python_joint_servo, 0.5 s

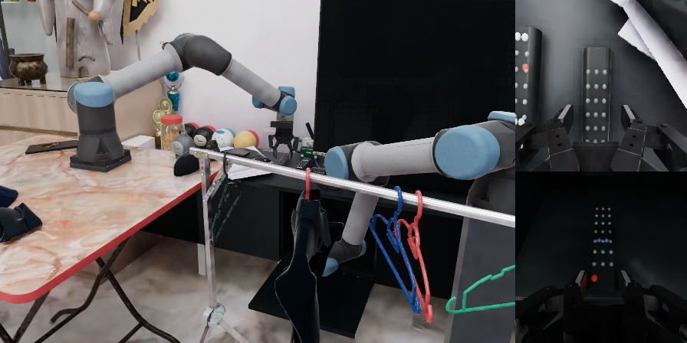R joints -128 20 54 -197 -128 44, 440 -58 295, 75 -4 -66, -5 -100 0, 38. L joints -219 -21 54 -117 -96 137, 686 178 603, -15 -1 -99, -7 100 1, 56. Camera -1228 -404 1229, 89 32 -33, 34 -94 0
right.servo_j([-2.231, 0.353, 0.938, -3.433, -2.235, 0.765])
right.gripper.move(0.038)
left.servo_j([-3.830, -0.365, 0.945, -2.046, -1.668, 2.385])
left.gripper.move(0.056)

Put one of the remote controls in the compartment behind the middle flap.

right.servo_j([-2.239, 0.444, 0.765, -3.354, -2.229, 0.757])
right.gripper.move(0.000)
left.servo_j([-3.830, -0.346, 0.945, -2.066, -1.668, 2.384])
